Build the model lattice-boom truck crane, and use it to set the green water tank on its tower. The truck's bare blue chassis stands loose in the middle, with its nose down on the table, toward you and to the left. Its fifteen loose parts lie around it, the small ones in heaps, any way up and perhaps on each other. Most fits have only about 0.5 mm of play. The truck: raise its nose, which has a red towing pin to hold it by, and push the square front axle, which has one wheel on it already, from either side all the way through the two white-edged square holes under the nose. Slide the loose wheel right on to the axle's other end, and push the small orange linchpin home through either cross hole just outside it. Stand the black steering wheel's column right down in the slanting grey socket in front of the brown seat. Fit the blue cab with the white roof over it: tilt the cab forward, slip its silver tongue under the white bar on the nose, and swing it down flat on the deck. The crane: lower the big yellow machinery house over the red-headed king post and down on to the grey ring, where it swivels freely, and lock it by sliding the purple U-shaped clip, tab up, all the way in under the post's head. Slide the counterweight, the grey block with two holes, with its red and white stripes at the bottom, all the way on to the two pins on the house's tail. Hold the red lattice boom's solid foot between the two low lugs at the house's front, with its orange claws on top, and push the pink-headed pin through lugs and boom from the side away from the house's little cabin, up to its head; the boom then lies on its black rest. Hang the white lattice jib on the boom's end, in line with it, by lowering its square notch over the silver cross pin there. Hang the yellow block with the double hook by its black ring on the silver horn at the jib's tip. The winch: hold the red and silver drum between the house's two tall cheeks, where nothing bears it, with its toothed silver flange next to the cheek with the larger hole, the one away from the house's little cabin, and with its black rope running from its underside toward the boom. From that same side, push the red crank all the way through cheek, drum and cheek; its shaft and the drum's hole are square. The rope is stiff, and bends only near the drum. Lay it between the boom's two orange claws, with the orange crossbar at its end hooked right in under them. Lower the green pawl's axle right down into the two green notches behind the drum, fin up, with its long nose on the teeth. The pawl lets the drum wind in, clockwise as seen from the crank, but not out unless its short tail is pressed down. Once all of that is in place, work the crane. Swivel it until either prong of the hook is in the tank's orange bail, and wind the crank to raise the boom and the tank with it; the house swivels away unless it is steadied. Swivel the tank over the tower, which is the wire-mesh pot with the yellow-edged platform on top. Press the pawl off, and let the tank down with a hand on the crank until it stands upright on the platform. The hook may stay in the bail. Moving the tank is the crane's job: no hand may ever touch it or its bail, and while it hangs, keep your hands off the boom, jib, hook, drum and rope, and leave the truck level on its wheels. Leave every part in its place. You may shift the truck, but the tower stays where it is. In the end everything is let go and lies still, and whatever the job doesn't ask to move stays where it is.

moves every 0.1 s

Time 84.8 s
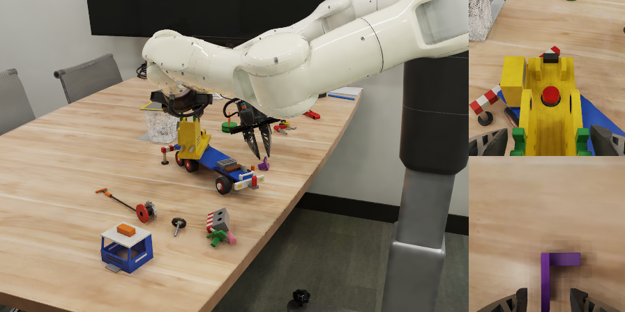C523 R522625553527591468407534517021e574534587 L471590536509570571599500487049e521540435

R502505498e496496498
R502505498e496495498
R500503500
R500501499501499500479
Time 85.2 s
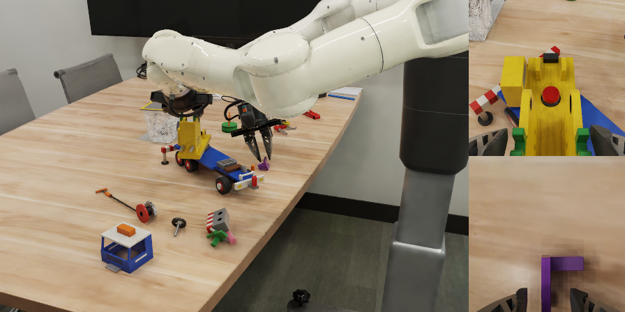C523 R523627553528591468407534517014e573533586 L471590536509570571599500487049e521540435

R500500500500499500479
R500500500500500500492
hold
hold
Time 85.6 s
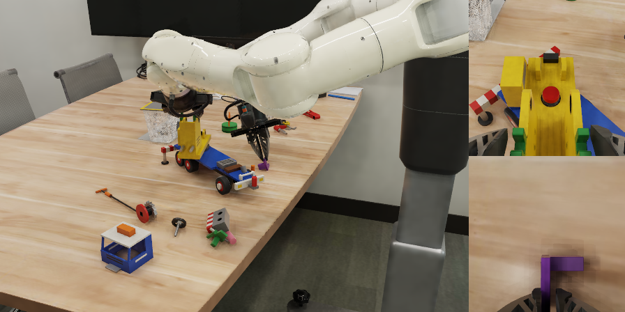C523 R523627553528591469407534517005e574532587 L471590536509570571599500487049e521540434

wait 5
R500484499500498502496 L500489491500499498500
R500469499499496503496 L501478481501498496500
R499455501498489511496 L506474488504493489500
R500449501497483517496 L515477500505489482500
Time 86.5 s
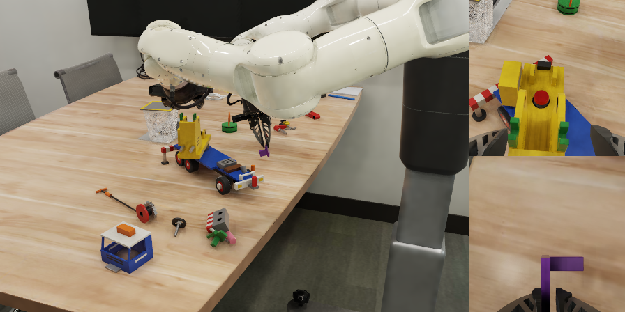C523 R523614552522593470403524505005e579525593 L473582532512566574599488494049e521540429

R500445500496480520496 L521483506506488478500
R500445499496479521496 L522486507506488477500
R501445499496479521496 L525493507505489476480
R501445499496479521496 L527495508505490476480
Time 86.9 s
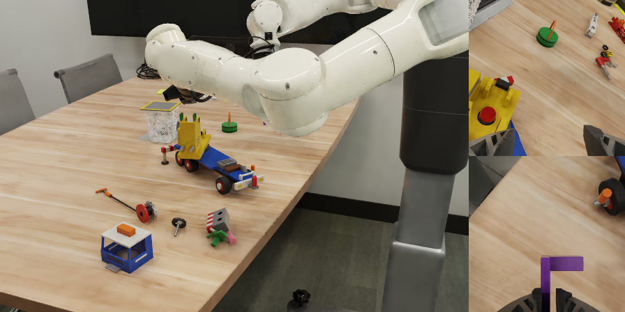C523 R524592552504594467404495474005e591516602 L483577535520554582589454509035e525547427

R489457505498480520496 L528498509505490475488
R477468510499481520496 L529499510505490474500
R470482513500484518496 L528501509504492475500e511514492
R466491516502487515496 L526502507503493477500
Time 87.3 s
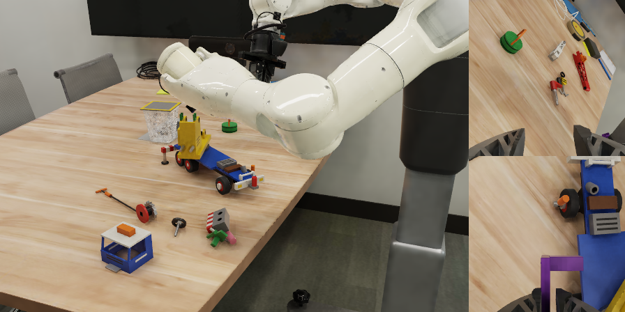C523 R515581555487593465419470449005e597513604 L494576540525538589564424515028e530555426

R472497513502490511496 L522506505501494481500
R477497509501491510496 L521506505501496482500
R485498507501494506496 L516503505502497486500e502500494
R491499505501497503496 L512503503501498489500e499495493
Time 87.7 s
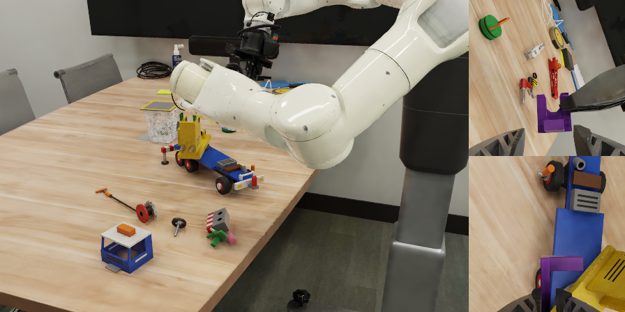C523 R507580559481592464430462440005e595513603 L501577542528529591542411515028e533558424

R495499502 L508505500499499493500
R498499501 L505503501500500496500
L503502500e497493496
L502501500e496493496
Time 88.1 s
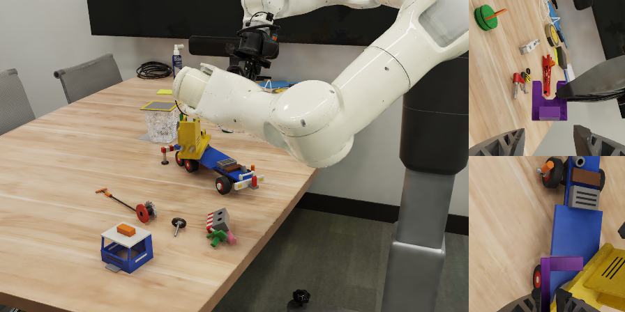C523 R506580559480591465430462439005e594513603 L503578543529527592537408515028e532557423

hold
hold
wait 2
L503502509500499500500
L506504516
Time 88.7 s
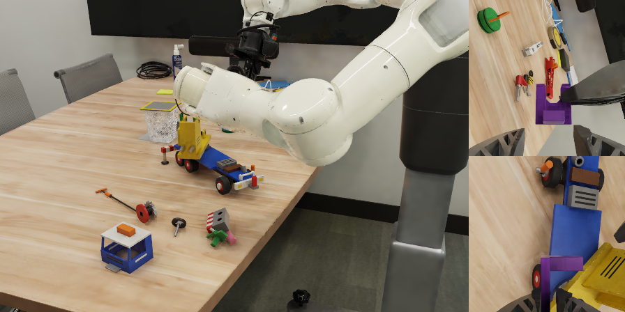C523 R506580559480591465431461439005e594513603 L503578545528528592537409516028e531556423

L510504518500500500500
L506503509e494492501
L505503508e493489500
L503504508
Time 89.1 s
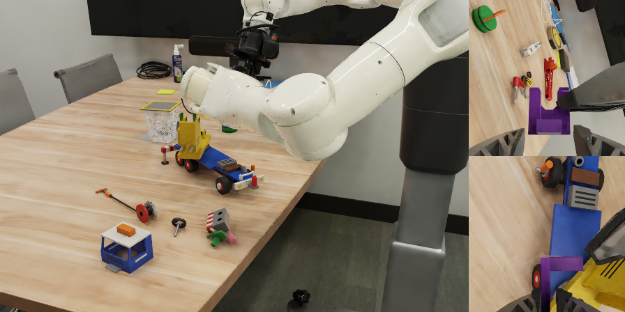C523 R506580559480591465431461439005e594513603 L505579549528528592537409516028e530555425

L504503509
L501502505
L501502505e495493501
L501502506e494492501
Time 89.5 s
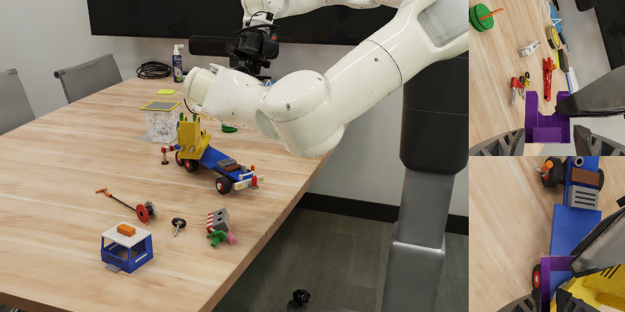C523 R506580559480591465431461439005e594513603 L506580552528527592537408516028e529554426

L502503506
L502503506
L501502505
L499502502500499500479
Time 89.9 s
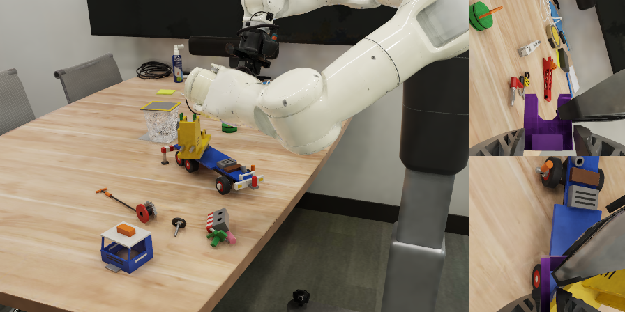C523 R506580559480591465431461439005e594513603 L507581554528527592537409516023e528553428

L499501500500499500479e498495498
L501501499500500500489e498495498
L501500499500501501493
L501500500500500500493
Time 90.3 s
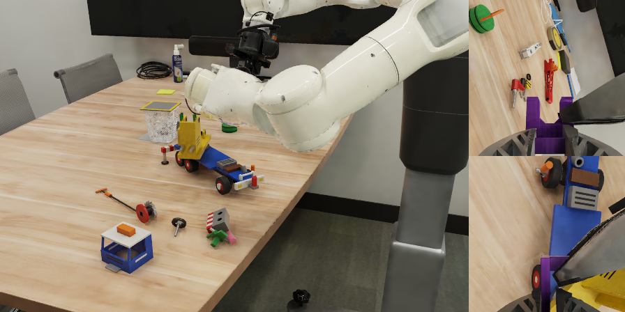C523 R506580559480591464431461439005e594513603 L507581554527528592538409516015e527552428

L501500500500500500493
hold
hold
hold
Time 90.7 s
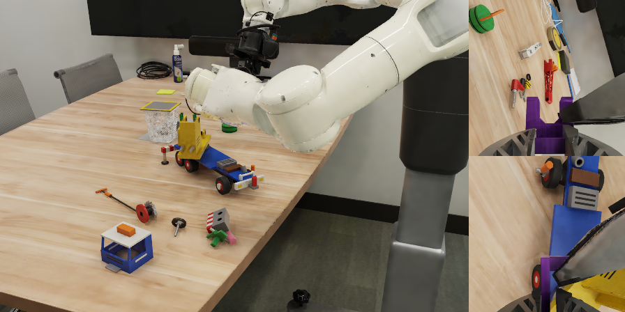C523 R506580559480591465431461439005e594513603 L507581554527528592538409516015e527552427

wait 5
R500501501500500501514
R500501501500500501509
R500500500500500500505
R501500498 L498500500
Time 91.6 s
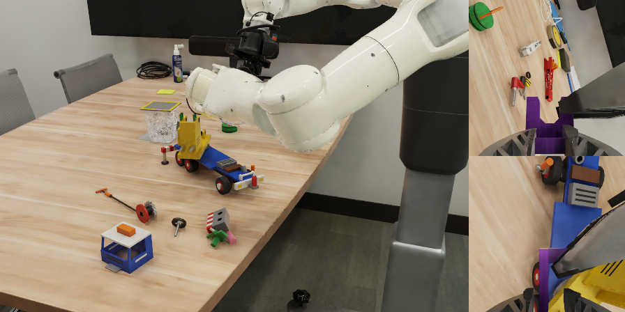C523 R506580559479591465431461439013e595513603 L508581554528528592538409516015e527552427

L498500500
hold
hold
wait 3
R502487505
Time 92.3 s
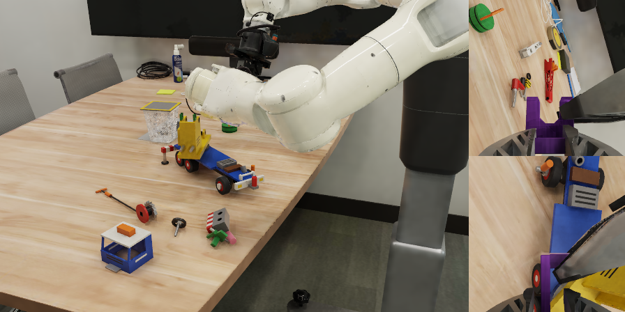C523 R506580559480591465431461439013e595513603 L507581554528528592538409516015e527552427

R505474510
R505465513
R506465513
R505467513499502501500 L498503500497498501490e496492498
